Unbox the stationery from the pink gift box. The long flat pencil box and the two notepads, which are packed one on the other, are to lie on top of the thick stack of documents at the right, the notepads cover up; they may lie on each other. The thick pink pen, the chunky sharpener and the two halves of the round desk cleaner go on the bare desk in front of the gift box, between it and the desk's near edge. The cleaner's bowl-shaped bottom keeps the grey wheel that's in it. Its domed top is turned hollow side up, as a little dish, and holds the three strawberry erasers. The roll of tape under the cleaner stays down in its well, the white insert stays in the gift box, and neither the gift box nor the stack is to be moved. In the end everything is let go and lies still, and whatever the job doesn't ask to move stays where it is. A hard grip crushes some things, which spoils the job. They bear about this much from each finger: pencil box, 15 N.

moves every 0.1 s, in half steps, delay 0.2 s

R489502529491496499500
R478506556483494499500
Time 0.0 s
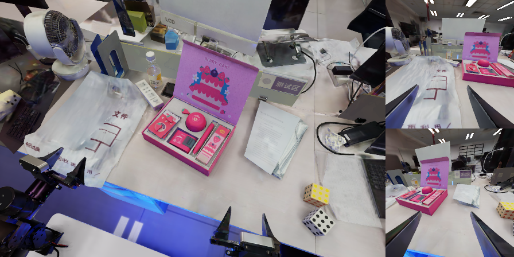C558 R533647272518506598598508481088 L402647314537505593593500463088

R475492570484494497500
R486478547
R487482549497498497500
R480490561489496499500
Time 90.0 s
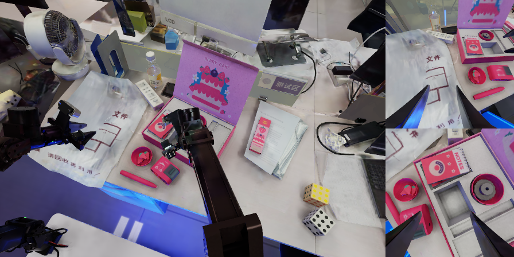C558 R486664336472584547585499553087 L409649338547564561579500439047

R542498556501526502500
R528500535501516502500
R523502526500514500500
R520500527500512500500
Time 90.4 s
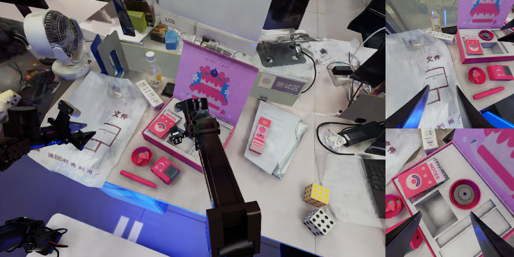C558 R493663347479582552592499538087 L409649338547564561579500439047

R522500528500514500500
R522502522500512500500
R516502518500510500500
R514500516500508500500
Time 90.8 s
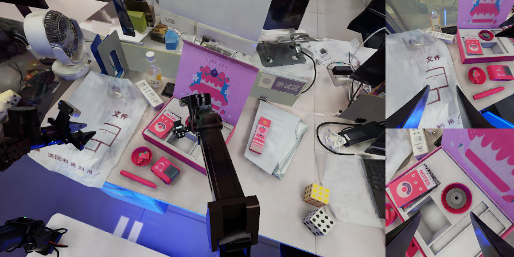C558 R497663352482582554595500531087 L409649338547564561579500439047

R513500515500506500500
R513500513500506500500
R513500515502506499500
R512502511502506499500
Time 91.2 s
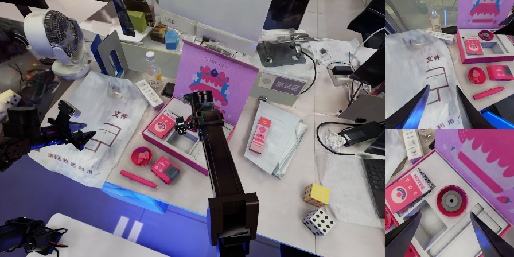C558 R499663355484582555596501527087 L409649338547564561579500439047

R509502508
R504500505
R504500505
R503500503
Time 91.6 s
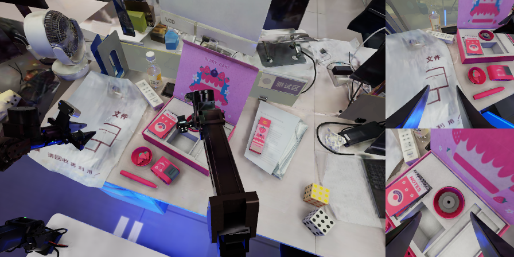C558 R500663356485582556597500525087 L409649338547564561579500439047

R503500503
R501500504
hold
hold
hold
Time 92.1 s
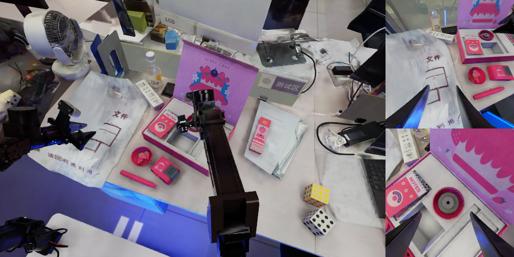C558 R500663357486582556597500525087 L409649338547564561579500439047

hold
R500516513
R497530522
R497538524
R498522513
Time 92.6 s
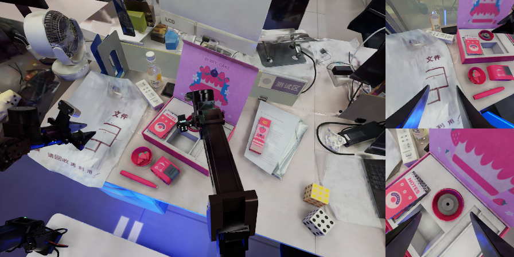C558 R500665358486581556597500525087 L409649338547564561579500439047

R499512511
R500512513
R499518511
R499514504
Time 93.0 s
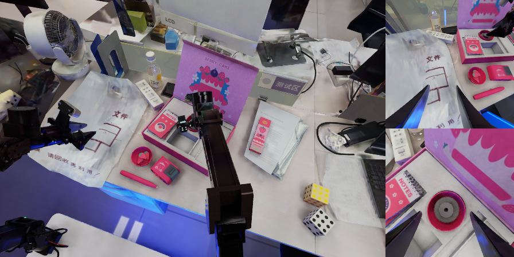C558 R500670361486582556597500525087 L409649338547564561579500439047

R499510504
R499510504
R499516503
R500518500
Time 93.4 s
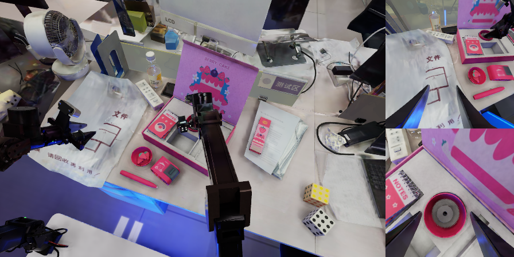C558 R500672362486581556597500524087 L409649338547564561579500439047

R500514500
R500508500
hold
hold
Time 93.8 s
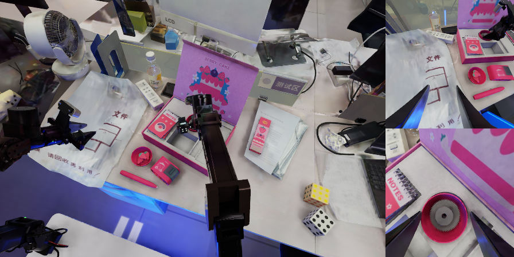C558 R500675362486581556597500524087 L409649338547564561579500439047

hold
R500502500498500501485
R500502500498500501485
R499502498498500501489
R499502498500500500489
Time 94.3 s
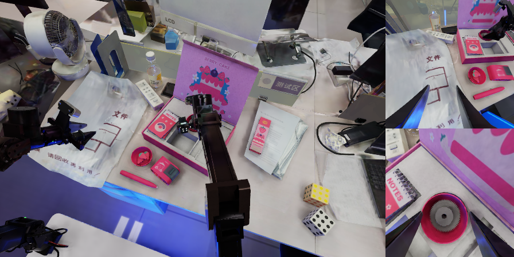C558 R500675363486581556597500524084 L409649338547564561579500439047

R499502498500500500489
hold
hold
hold
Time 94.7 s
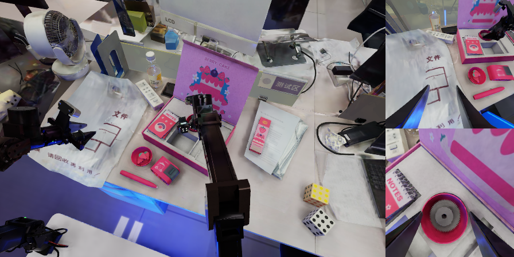C558 R500675363486581556597500524084 L409649338547564561579500439047

hold
R501466497
R501430496
R497426472
R495442447
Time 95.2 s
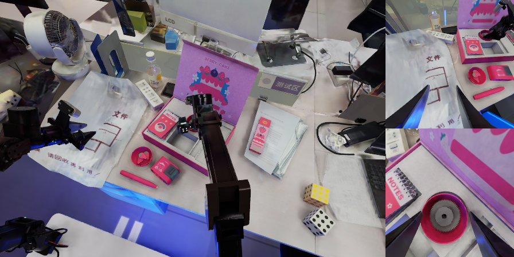C558 R500673362486582555597500524084 L409649338547564561579500439047

R491460448
R491470453
R492480444506500500490
R491484434
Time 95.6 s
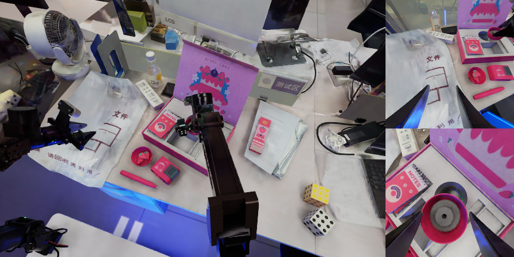C558 R499666352486583553597501525084 L409649338547564561579500439047

R491480459507500502490
R491480461509500501490
R493486447507500502490
R491486434506498500490
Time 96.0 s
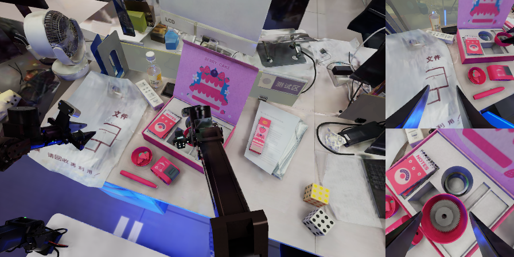C558 R498665340486584553597501525084 L409649338547564561579500439047

R491482459509498501490
R493484460507500502490
R493488447506500500490
R491488434
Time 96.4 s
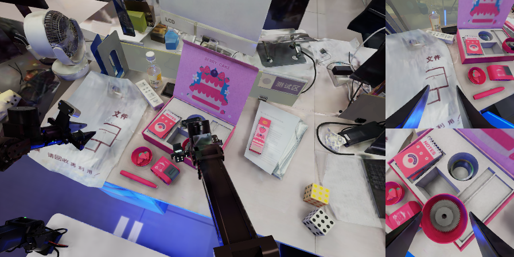C558 R497665328485583553597501526084 L409649338547564561579500439047

R491486459507500502490
R492488458507502502490
R492490446
R490490432
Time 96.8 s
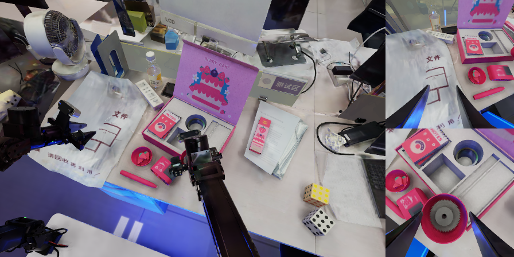C558 R496666316485583554597500526084 L409649338547564561579500439047

R492488458
R494506464504500501490
R494526458
R493530454
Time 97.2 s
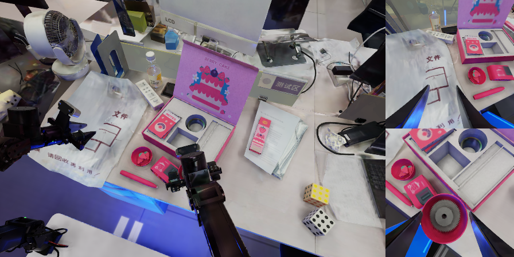C558 R495666305485583554597500526084 L409649338547564561579500439047

R494532481
R496534506507500502490
R496534514505500503490
R497520511
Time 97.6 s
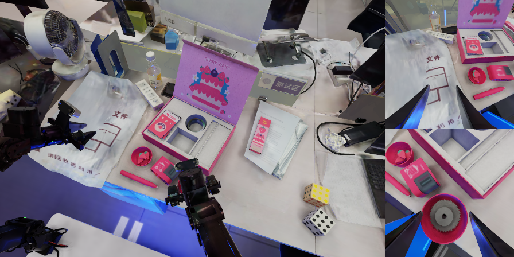C558 R494674297485583553596500526084 L409649338547564561579500439047

R496514512505498503490
R497514511
R497516509
R497506509
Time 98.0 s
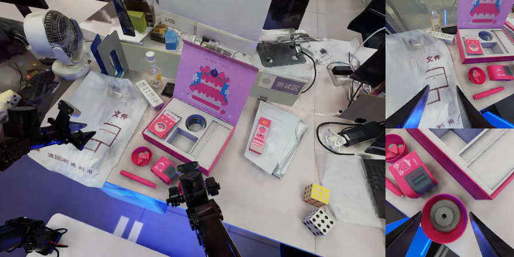C558 R495679297485583554597500526084 L409649338547564561579500439047

R496504508
R496506508
R496510508
R497510509
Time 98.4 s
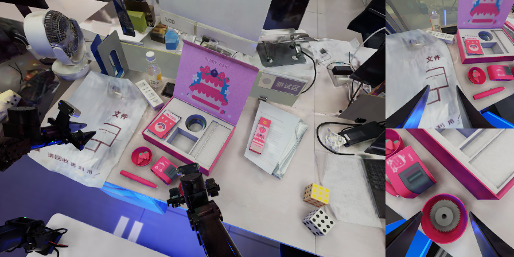C558 R495682297485583554597501526084 L409649338547564561579500439047

R497506509
R497500509
R497500505
R497500503
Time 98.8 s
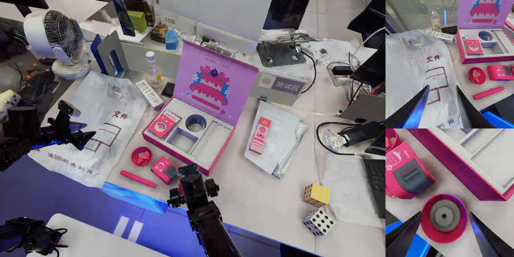C558 R494684298485582555597501526084 L409649338547564561579500439047

hold
hold
hold
hold
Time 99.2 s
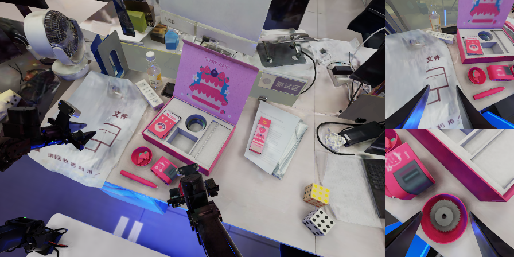C558 R494684298485582555597501526084 L409649338547564561579500439047

hold
hold
R498500501500500500514
R500500500500500500505
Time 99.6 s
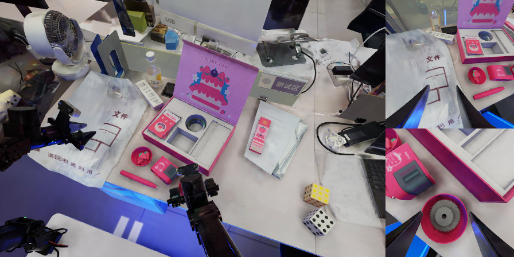C558 R494684298485582555597500526084 L409649338547564561579500439047

hold
hold
hold
hold
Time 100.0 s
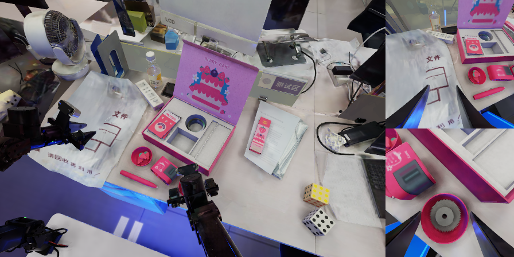C558 R494685298484582555596501526087 L409649338547564561579500439047

R501452502
R501406502
R490398522506508500500
R482424535506516498500
R479464551508526497500
R477484564512532498500
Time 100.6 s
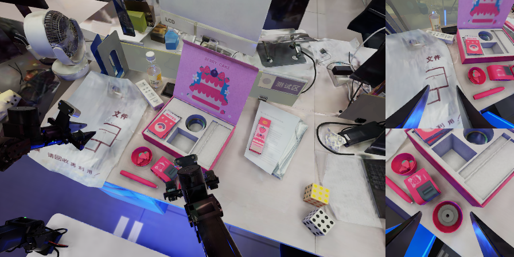C558 R492669302485580558597500525087 L409649338547564561579500439047

R483498558512528498500
R481494563515528499500
R478490573516530499500
R477492569516528499500
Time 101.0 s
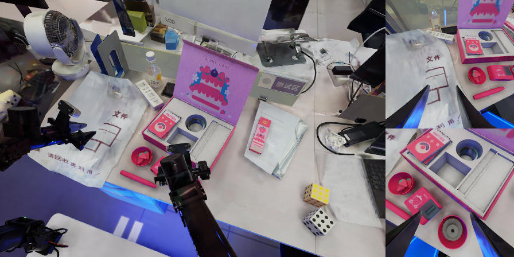C558 R488667312496577564599497510087 L409649338547564561579500439047

R480492566517530501500
R479492570517532501500
R480492566517528501500
R480494566516528499500
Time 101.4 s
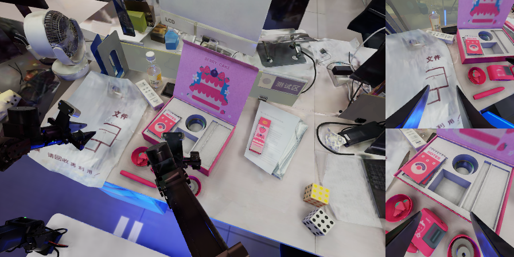C558 R482667325508571570600495494087 L409649338547564561579500439047

R478494568516530499500
R480494561515530499500
R482496559514530497500
R484496560516530497500
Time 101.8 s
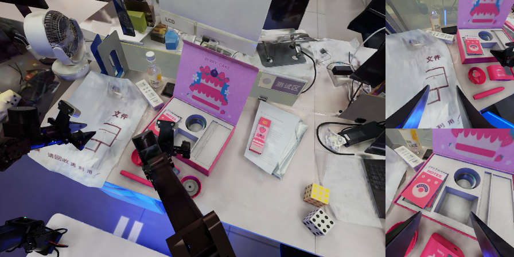C558 R477667338519564574597496478087 L409649338547564561579500439047

R485496556514528497500
R494498532509520497500
R497496524508516497500
R496494527508516497500
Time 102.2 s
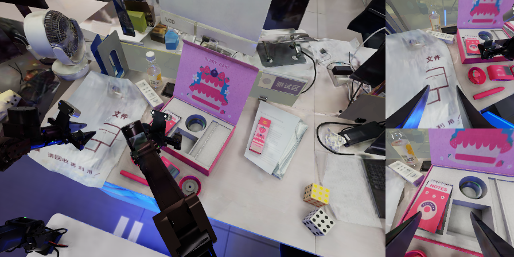C558 R472667349531558575593498463087 L409649338547564561579500439047

R494494527508516499500
R496496520506514498500
R499496515506512498500
R500496513505510496500
